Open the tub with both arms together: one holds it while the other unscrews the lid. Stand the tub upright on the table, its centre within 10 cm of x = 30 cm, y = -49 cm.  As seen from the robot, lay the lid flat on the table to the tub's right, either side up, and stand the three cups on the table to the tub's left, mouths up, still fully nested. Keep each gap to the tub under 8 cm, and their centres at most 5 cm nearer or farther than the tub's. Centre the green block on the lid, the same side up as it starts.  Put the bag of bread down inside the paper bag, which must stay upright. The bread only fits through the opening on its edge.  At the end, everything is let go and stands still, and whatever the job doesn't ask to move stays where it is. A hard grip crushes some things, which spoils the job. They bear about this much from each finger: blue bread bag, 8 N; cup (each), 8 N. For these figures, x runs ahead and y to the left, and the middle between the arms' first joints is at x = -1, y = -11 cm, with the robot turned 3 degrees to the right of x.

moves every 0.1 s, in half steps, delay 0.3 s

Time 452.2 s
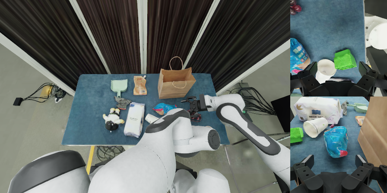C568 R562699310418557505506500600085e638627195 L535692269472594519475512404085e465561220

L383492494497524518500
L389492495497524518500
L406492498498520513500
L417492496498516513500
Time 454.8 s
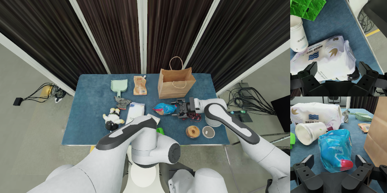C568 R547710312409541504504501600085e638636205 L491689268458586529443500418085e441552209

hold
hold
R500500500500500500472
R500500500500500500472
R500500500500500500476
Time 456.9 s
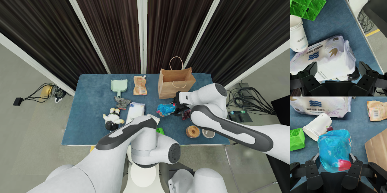C568 R543689306457590502505500600057e617580210 L491689268458586529442500418085e441552209

R498390472494536484500e488488426
R487382494493558493500
R481384506491574496500
R474384516494580498500
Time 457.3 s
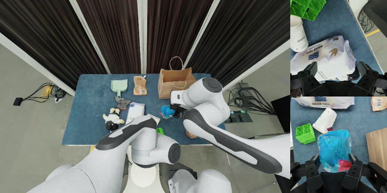C568 R543671299481598502515501599057e603566199 L491689268458586529442500418085e441552209

R475384514493580500500
R481384513495582504500
R479386517495584504500
R479396517495584504500
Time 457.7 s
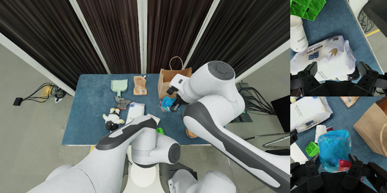C568 R538646301485599507566505575057e598563190 L491689268458586529442500418085e441552209

R481404521494586505500
R489418526494586508500
R493426527496586509500
R497442529496586509500
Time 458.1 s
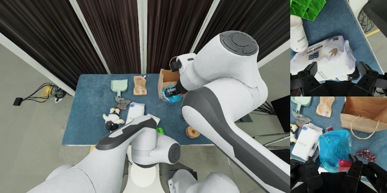C568 R534623305488598513598510519057e589559186 L491689268458586529442500418085e441552209

R500450532498584510500
R504464537496584512500
R506472536497586515500
R511486540497586515500
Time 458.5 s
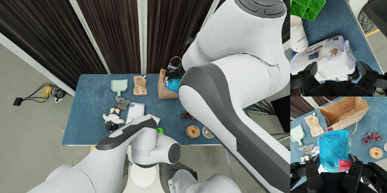C568 R534609311490598518587517454057e580555187 L491689268458586529442500418085e441552209

R514494544499584516500e456490518
R516504547500584517500
R516508547500584517500
R517510546499584519500
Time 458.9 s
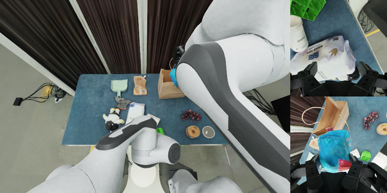C568 R537604319493597522537523410057e572553190 L491689268458586529442500418085e441552209

R518510547501584520500
R522510549501584520500
R518512547502584521500
R516510547501584523500
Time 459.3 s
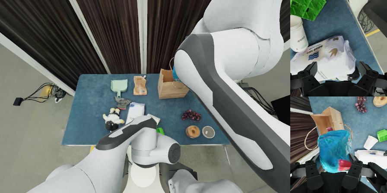C568 R542606329495596526471524407057e565552195 L491689268458586529442500418085e441552209

R517510549501584523500
R517508546502576521500
R515508542503566519500
R511506530503552517500
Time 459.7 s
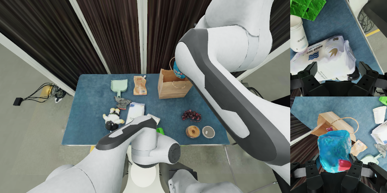C568 R547608339498596529417515446057e562552201 L491689268458586529442500418085e441552209

R507504525501542513500
R500500514500520507500
R497500505
hold
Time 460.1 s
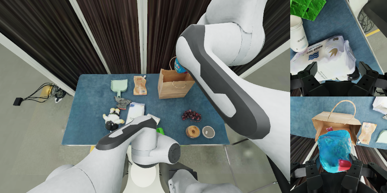C568 R551610347499595532400503490057e559552206 L491689268458586529442500418085e441552209

hold
hold
R496500499
hold
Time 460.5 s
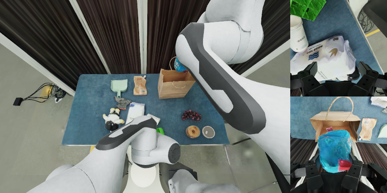C568 R551610348499595532400501496057e559552208 L491689268458586529442500418085e441552209

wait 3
R499518502
R495534504502500501500
R494550505
R494550505504500501500
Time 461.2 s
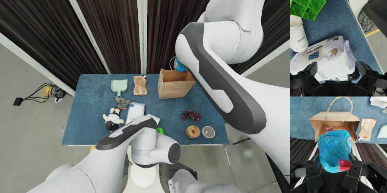C568 R551610348499595532400501495057e559552208 L491689268458586529442500418085e441552209

R497550505
R498552503504500501500
R499556504
R500556503504500501500
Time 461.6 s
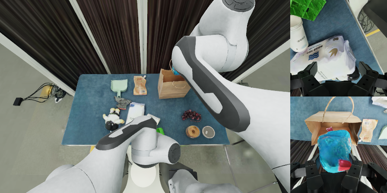C568 R550620348499594533400500495057e558552209 L491689268458586529442500418085e441552209

R500558503
R499560502506500499500
R500562500507500500500
R501562498507500500500
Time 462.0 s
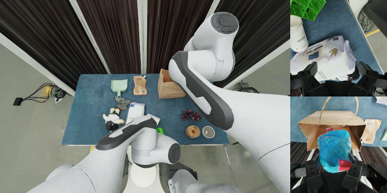C568 R549631349498594535400500495057e558552210 L491689268458586529442500418085e441552209

R501564498
R500564503
R499564504
R499562504497500500500
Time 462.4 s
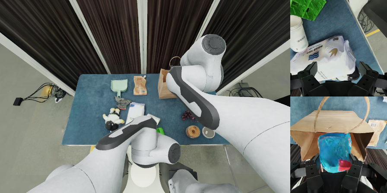C568 R550645348498593538400500495057e557553213 L491689268458586529442500418085e441552209

R499560504491500499500
R499556509487500498500
R498552510483500500500
R499550509480500501500
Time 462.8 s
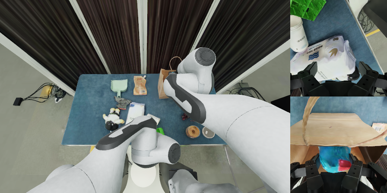C568 R550658349499593536400500495057e555555220 L491689268458586529442500418085e441552209

R500546510481500499500
R500542510482500497500
R499540509487500498500
R499538509490500500500
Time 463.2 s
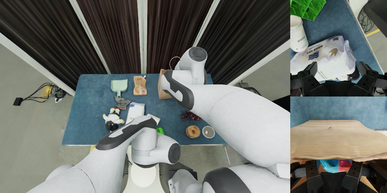C568 R549670350499597523400500495057e551558229 L491689268458586529442500418085e441552209

R499536504
R500534503496498499500
R499518502
R498506503
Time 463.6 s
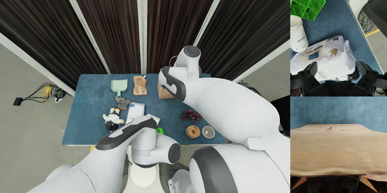C568 R549678351500599514400501495057e549563237 L491689268458586529442500418085e441552209

hold
hold
hold
R501500498499502502528 L516504516
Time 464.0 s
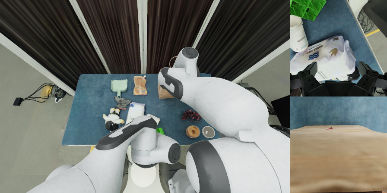C568 R549682352500599513400501494057e548564240 L491689268458586529442500418085e441552209

R501500498499502502528 L534508531
R500498500500500500525 L560514557500498503500
R500500500500498500516 L574518569
R500480497500500500508 L579518575500498503500
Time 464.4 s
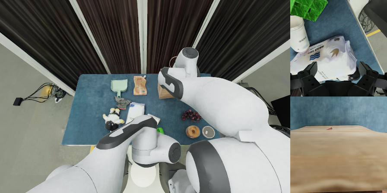C568 R549682352500599512400501495064e548564240 L492689269459586529442500418085e443553210

R502458494 L576516573
R502432490 L559512558499496502500
R502426487 L546510542
R502416487 L522504518
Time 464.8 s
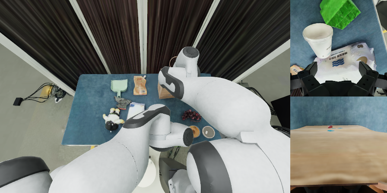C568 R549679352500599513400500495085e549563238 L507692283458586529443500418085e457557220

R502404487 L505502503
R501390484 L497500498
R503390482
R512398472500490497500
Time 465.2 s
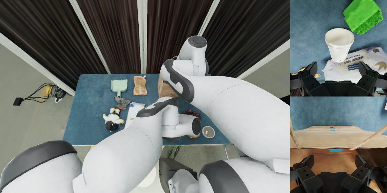C568 R549662349500599513400500495085e551559229 L515694291457586528445499417085e465562226

R523402460498480496500
R547438440495466497500
R562472429493452495500
R567510425496450495500
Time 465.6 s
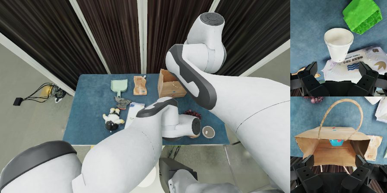C568 R551639345500599513401501489085e555554218 L515694290457586528445499417085e465562226

R561514426496450495500
R559526426498448496500
R562542429497448498500
R565570428497450498500
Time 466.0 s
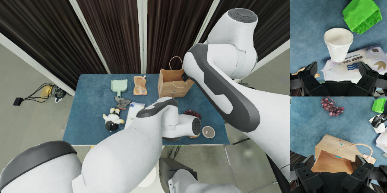C568 R563634330500600509410504456085e561552206 L515694290457586528445499417085e465562226

R562580429497450498500
R553580437497454498500
R548570446498460499500
R535552461500472500500
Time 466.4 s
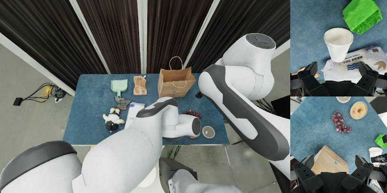C568 R577644314500600505435504424085e567552195 L515694290457586528445499417085e465562226

R526538469500480500500e499500492
R512516486500488500500e494500498
R503504500
R497500505
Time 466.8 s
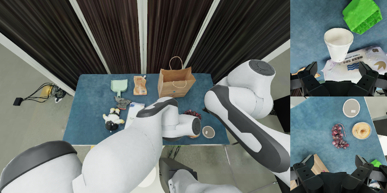C568 R586658303499600503457502410085e569552191 L515694290457586528445499417085e465562226

hold
hold
hold
hold
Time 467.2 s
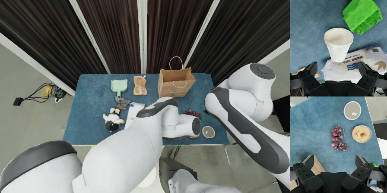C568 R587659302499600503460502408085e569552190 L515694290457586528445499417085e465562226

L493516503501502498500
L485532507
L478550514501504498500
L477556518
L485548514500504500500
L490542508
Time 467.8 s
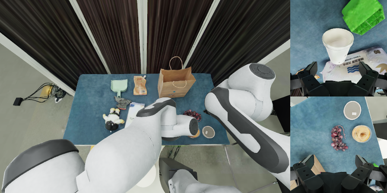C568 R587659302499600503460502409085e569552191 L513698291457586528444499417085e466563227

L497532505
L495532507
L495532507
L495532507
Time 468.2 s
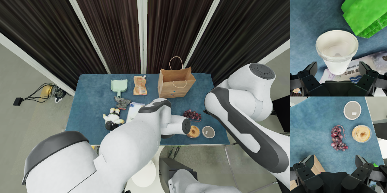C568 R587659302499600503460502408085e569552191 L510708293457586528442498418085e470567232

L498516506
L500504503
hold
hold
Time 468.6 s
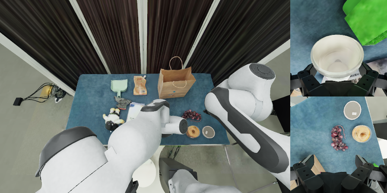C568 R587659302499600503460502408085e569552191 L509714294457586529442498418085e472569234

hold
L500498500501500498473
L500498500501500498473
L498498499500500500477
L498500499500500500487
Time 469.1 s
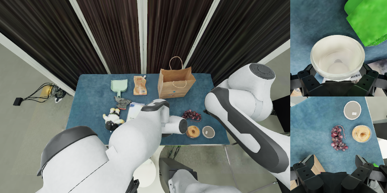C568 R587659302499600503460502408085e569552191 L509714295457586529442499418083e473570235

hold
hold
L511490512
L523482523
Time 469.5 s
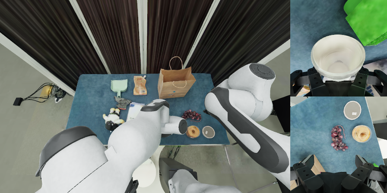C568 R587659302499600503460502408085e569552191 L509714294458586529442499418058e472569234

L529456525497500498500
L526440518495500494500
L532454513483500479500
L541484511474500464500
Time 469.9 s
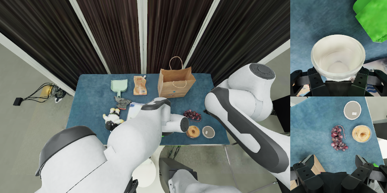C568 R587659302499600503460502408085e569552191 L512711298458586529442500418058e471569235

L545510512466500457500
L546510510466500457500
L557500496468500455500
L558500490468500455500
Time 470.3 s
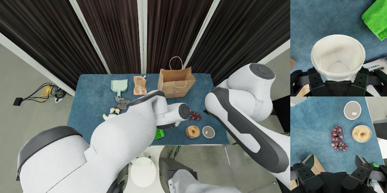C568 R587659302499600503460502408085e569552191 L520704301476595518442500418058e465566235

L554502475468500455500
L554502465468500455500
L557498447469500454500
L555498436469500454500
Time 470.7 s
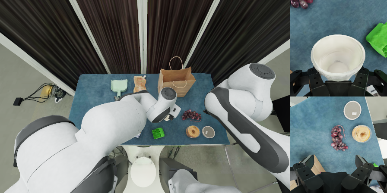C568 R587659302499600503460502408085e569552191 L531704300507600495443500418058e460567243

L554498423469500454500
L551498416469500454500
L548498421473500459500
L541498431476498464500
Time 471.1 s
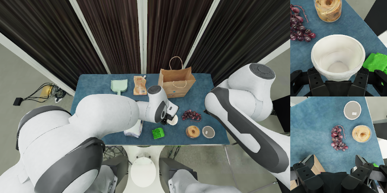C568 R587659302499600503460502408085e569552191 L542704289538588472443499418058e452570251

L532498451482498473500
L524500463488500479500
L511500484494500491500
L506500495
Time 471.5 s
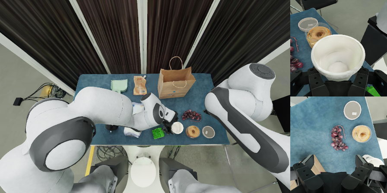C568 R587659302499600503460502408085e569552191 L551703273560567457442499418058e444577261

hold
hold
hold
hold
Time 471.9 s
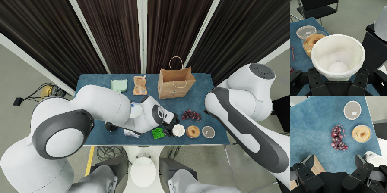C568 R587659302499600503460502408085e569552191 L553703270564561454442500418058e442580265

L500518500
L500536500
L502542501
L503536502
L502522504
L502514501
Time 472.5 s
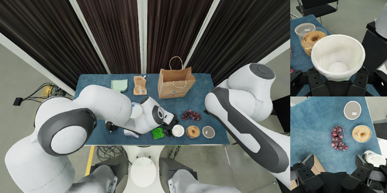C568 R587659302499600503460502408085e569552191 L553707269564562454443499418058e442582266

L502508501
hold
hold
hold
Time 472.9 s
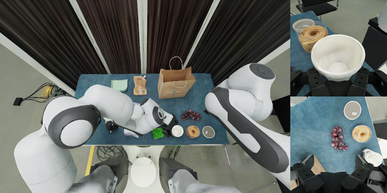C568 R587659302499600503460502408085e569552191 L553711270564562454443499418058e443586269

hold
R529494493 L500500500500500500527
R556488486 L500500500500500500527
R590480475 L500500500500500500524
R601476470 L500500500500500500514
R612476468 L486486510500500500505
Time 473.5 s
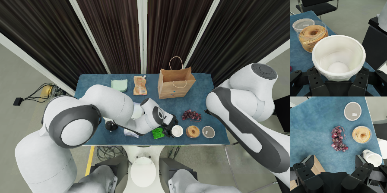C568 R590658302499600503460502409085e569552190 L553712270564562454442499418066e443587269

R618476468 L472474519
R618476468 L453448528
R617476469 L449436528
R617476469 L456406525500498503500
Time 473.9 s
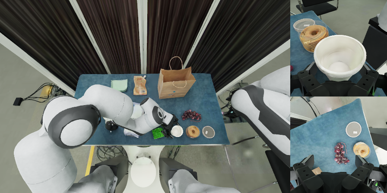C568 R613654295499600503459503409085e571553188 L552710271564562455443500418085e442585268

R618476470 L462386523500498507500
R613476471 L462420530500488524500
R606478474 L458472539500478542500
R584484481 L460516536502474546500
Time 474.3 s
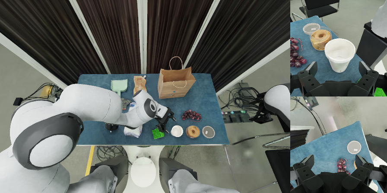C568 R638649288499600503460503409085e572553192 L543695278564562455443499418085e437573258

R567488484 L464518534502474546500
R532494493 L461514521505472545500
R508498499 L461512507506470543500
R494500501 L461514483510468541500
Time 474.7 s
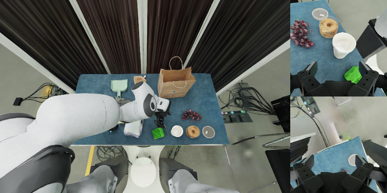C568 R659644283499600503460502409085e573553202 L535689286551579465460486410085e441563243

L460516467513468541500
L460514445514468539500
L460512435515466537500
L463510438516468533500
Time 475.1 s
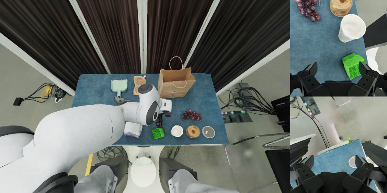C568 R662644283499600503460502408085e573553205 L527692286530593479487482402085e446559234

L467510443517472529500
L475508458513480519500
L481506472510486514500
L490502490505492506500
